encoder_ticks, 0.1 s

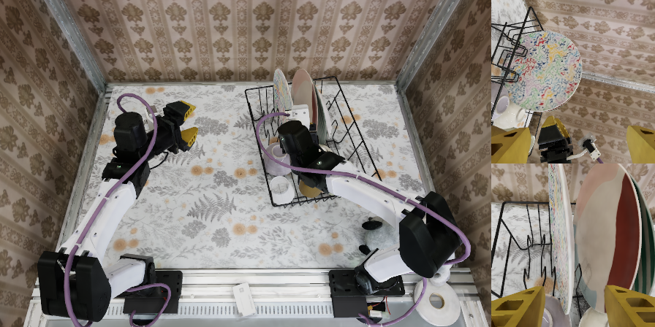R joints 40 84 58 -7 38 12, 384 -118 225, 90 -6 -44, 1 -99 16, 41. L joints -8 66 47 5 33 -91, 358 163 300, 73 -66 -20, 26 -1 97, 63. Camera -164 24 992, 49 0 -87, 0 -100 0
2501,3008,2711,1965,2483,2185,41,1960,2797,2587,2106,2429,1007,63

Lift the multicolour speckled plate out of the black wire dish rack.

2484,3070,2739,1970,2481,2187,40,1960,2797,2587,2106,2429,1007,64
